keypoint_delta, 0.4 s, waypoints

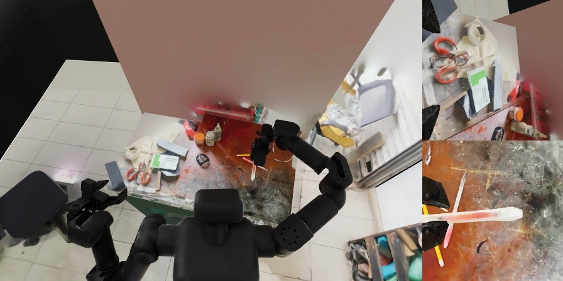R 227 1089 553, 0 100 0, -96 0 27, 16. L -443 1004 392, 29 58 76, 93 2 -37, 95. Camera 1165, -1 85 53, 100 2 0

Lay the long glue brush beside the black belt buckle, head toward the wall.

R492496489485499510515500490
